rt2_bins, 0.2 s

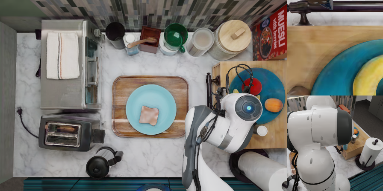R 487 -275 170, 2 -13 -99, 100 5 1, 88. Camera 482 39 1088, 5 1 -100, 0 -100 -1

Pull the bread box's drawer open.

0 129 125 128 126 130 124 0
